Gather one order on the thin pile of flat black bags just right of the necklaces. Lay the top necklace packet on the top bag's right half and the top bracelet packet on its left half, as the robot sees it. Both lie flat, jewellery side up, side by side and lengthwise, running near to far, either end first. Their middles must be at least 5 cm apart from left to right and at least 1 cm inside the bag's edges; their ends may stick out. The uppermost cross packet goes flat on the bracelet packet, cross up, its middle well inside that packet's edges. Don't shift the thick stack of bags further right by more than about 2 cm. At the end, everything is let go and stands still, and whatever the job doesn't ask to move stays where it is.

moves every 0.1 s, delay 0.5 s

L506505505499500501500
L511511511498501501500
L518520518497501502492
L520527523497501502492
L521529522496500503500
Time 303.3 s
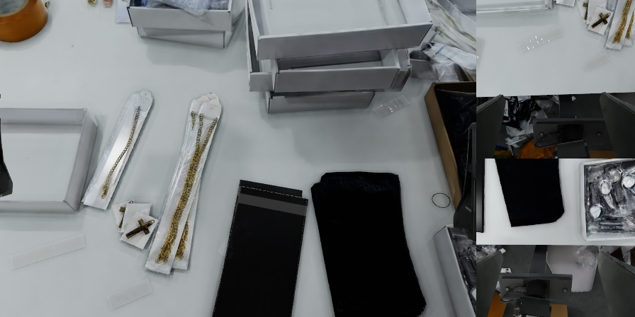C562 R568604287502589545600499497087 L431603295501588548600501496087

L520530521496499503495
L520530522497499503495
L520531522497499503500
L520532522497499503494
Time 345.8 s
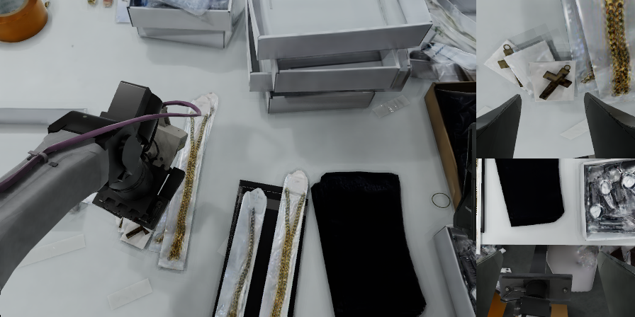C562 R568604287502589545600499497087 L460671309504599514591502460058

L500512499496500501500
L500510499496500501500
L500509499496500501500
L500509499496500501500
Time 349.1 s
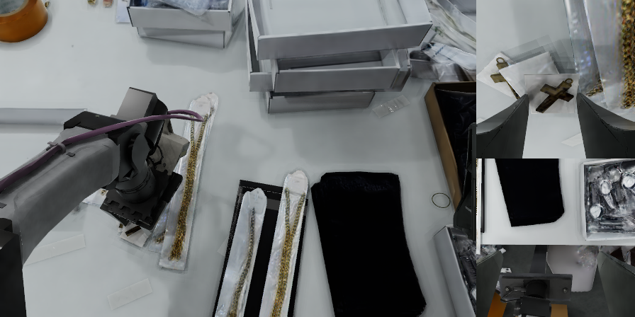C562 R568604287502589545600499497087 L460676308503600507591501460044

L544477496505486497500
L545480497505486497500
L543485495504486498500
L542488494503487498500
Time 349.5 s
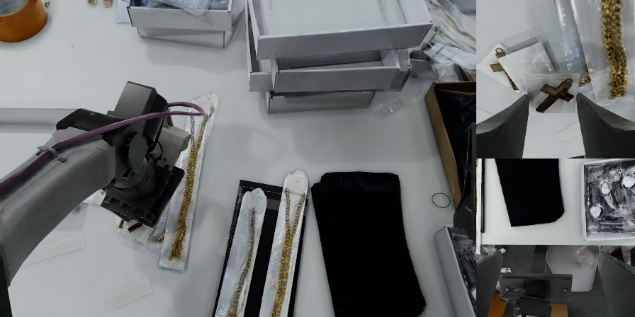C562 R568604287502589545600499497087 L463672308505599511592500462044

L528491497503489499500
L527494497503492500500
L532494497504494501500
L537494495504497501500
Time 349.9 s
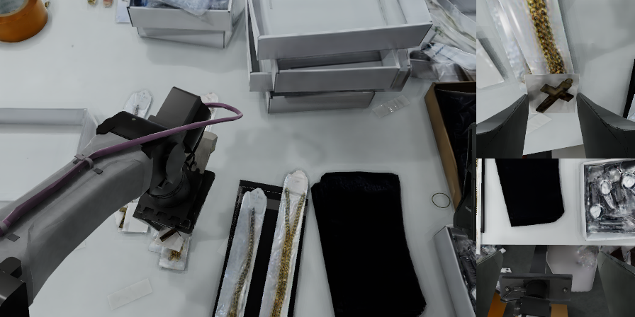C562 R568604287502589545600499497087 L477668304506599511595497470044

L529493497504497501500
L522493500505497501500
L519493503505496501500
L518493502505497501500
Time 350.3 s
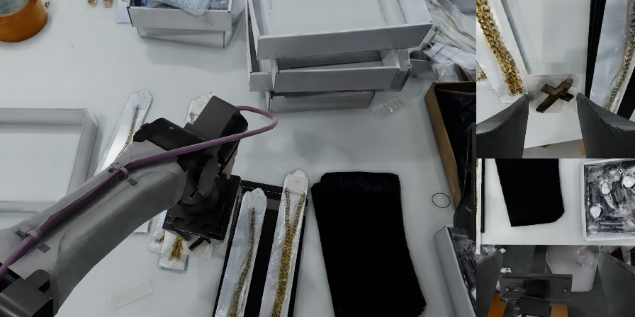C562 R568604287502589545600499497087 L488668300507599510597495478044

L516493502505498501500
L511493503505498501500
L505495505505499502500
L501498505504499503500
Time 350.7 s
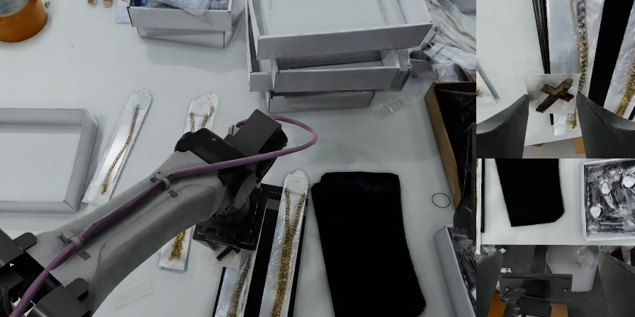C562 R568604287502589545600499497087 L499669297508599509597494478044

L499500506504499503500
L499500506503499503500
L499500505503500503500
L499499506503500503500
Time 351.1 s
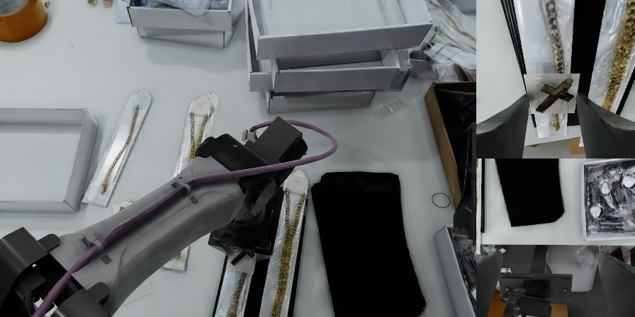C562 R568604287502589545600499497087 L504670296508599509598494479044

L500496506504500502500
L500493507505500502500
L501491507506500501500
L501491507506500501500
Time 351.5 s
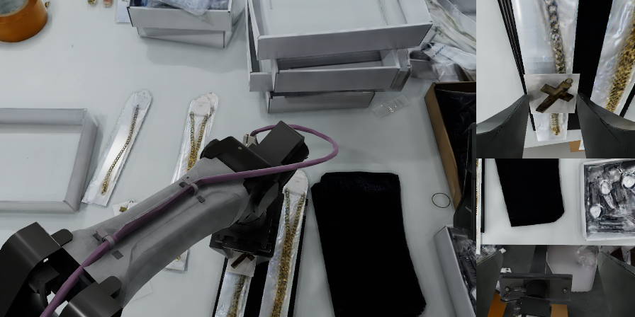C562 R568604287502589545600499497087 L503673295506600507598496480044

L500491507505500501500
L500491506505500501500
L501491506505500501500
L501492505504500500500
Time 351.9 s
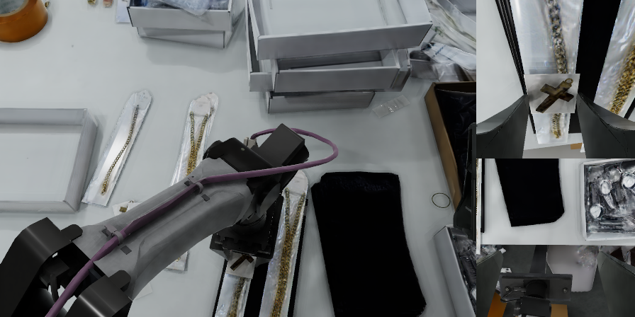C562 R568604287502589545600499497087 L503674295504600506598497480044

L501493503
L500493502
L500493501
L501494501
L501494501
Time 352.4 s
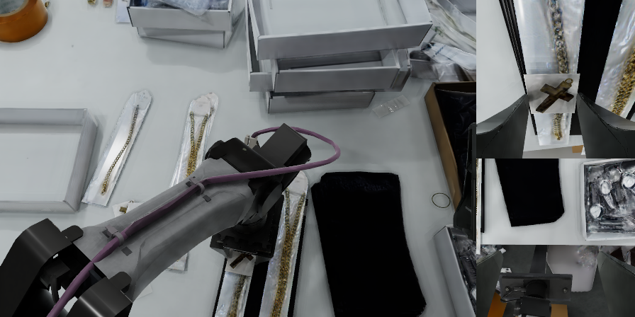C562 R568604287502589545600499497087 L503674296503600508598499480044

L500497501
L500499500
hold
hold
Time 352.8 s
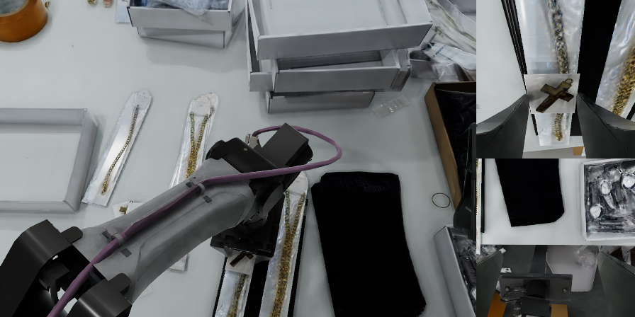C562 R568604287502589545600499497087 L503673296502600509598500480044

L499503499499500501500
L499506498498500501500
L499507499
L499510498498500502500
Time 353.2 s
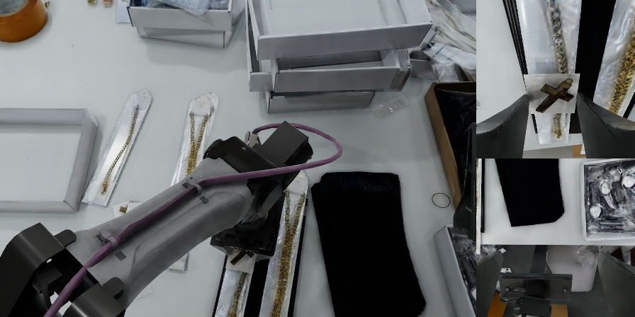C562 R568604287502589545600499497087 L503672297503599510598499480044

L498512497497500503500
L498512497497500503500
L498512498497500502500
L498512498497500502500
L498512498497500502500
L498512498497500502500
L498512498497500502500
L498512498497500502500
L498510498497500502500
L499506499
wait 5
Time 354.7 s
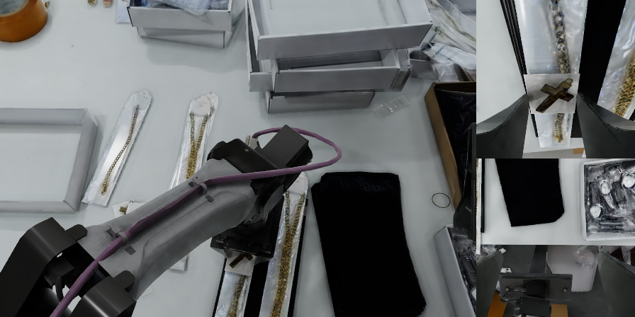C562 R568604287502589545600499497087 L503675296501600508598500480044

hold
L500500500500500500515
L500500500500500500515
L500500499500500500511
